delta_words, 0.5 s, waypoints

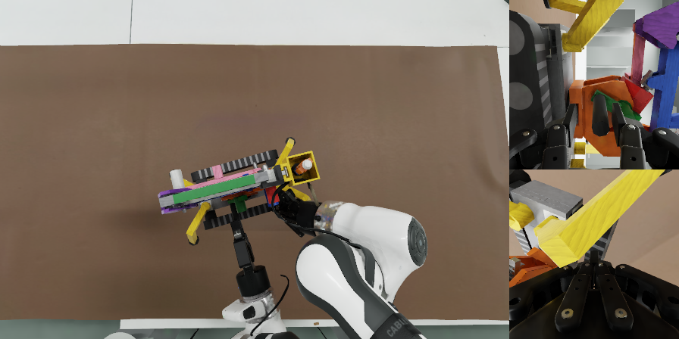R 59 685 -23, -55 82 13, 39 40 -83, 0. L -42 655 -62, -29 1 96, -1 -100 1, 39. Camera 748, 0 99 11, 100 0 0

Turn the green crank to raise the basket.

R left 2 down 12 away 3 tipaway 1 close 1 L right 4 up 5 away 4 cw 1 close 1
